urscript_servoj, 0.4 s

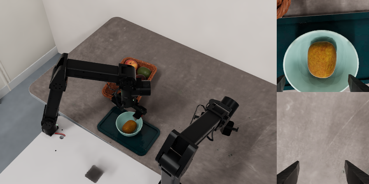R joints -9 83 64 -44 -9 -17, 347 -335 131, 45 9 -89, 18 -98 0, 52. L joints -57 110 97 -75 -1 -50, 209 3 120, 1 -1 -100, -10 -99 1, 73. Camera -364 -411 1154, 53 34 -78, 54 -84 0
servoj([-0.1575, 1.4471, 1.1138, -0.7694, -0.1629, -0.3044]) # right
rq_move(104) # right
servoj([-0.9863, 1.9141, 1.6924, -1.3112, -0.0234, -0.8682]) # left
rq_move(42) # left

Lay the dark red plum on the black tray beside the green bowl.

rq_move(101) # right
servoj([-0.9889, 1.9185, 1.6970, -1.3260, -0.0241, -0.8625]) # left
rq_move(38) # left
